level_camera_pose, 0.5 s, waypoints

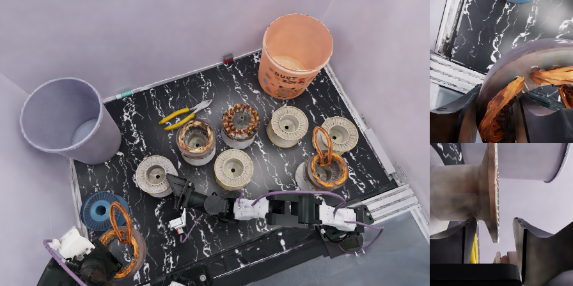R -151 952 171, -95 -1 32, 2 -100 1, 43. L -290 820 -76, -29 90 32, 73 0 68, 35. Camera 1045, 0 95 31, 100 0 0
R462738293405499532502400501043 L427705231471590532573500568035

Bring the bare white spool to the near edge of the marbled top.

R462740294405502532498400501000 L428705231471590531574500568000
